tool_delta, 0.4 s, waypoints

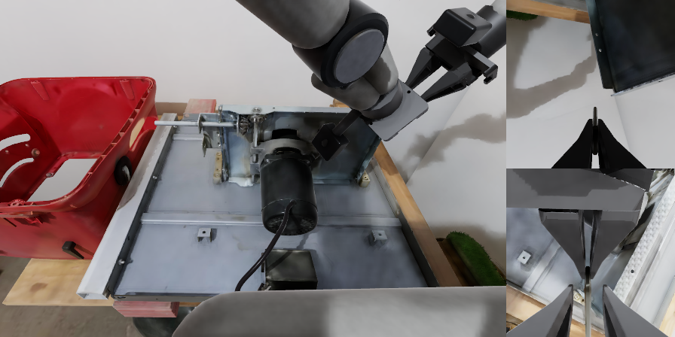R 250 208 362, -56 83 -6, -48 -26 84, 24. L 224 231 353, 59 62 51, -48 -24 84, 4. Base. Camera 629, 0 71 70, 100 0 0

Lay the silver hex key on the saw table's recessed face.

R499500502501500500476 L500500500500500500496
